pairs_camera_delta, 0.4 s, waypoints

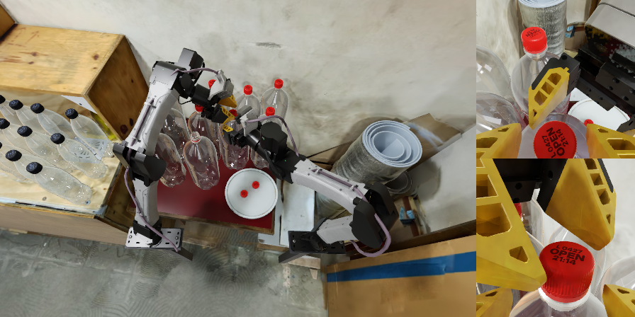R -15 -125 754, -65 -62 44, 75 -61 26, 62. L -20 -155 726, 86 34 38, -13 87 -48, 45. Camera 913, 1 -49 -87

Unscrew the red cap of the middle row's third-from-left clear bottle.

R: position x=-2 y=+2 z=+15 rotation rx=-1.5 ry=+0.7 rz=+0.0 grip=-8 | L: position x=+0 y=+4 z=+5 rotation rx=-0.8 ry=-1.2 rz=-0.3 grip=+1
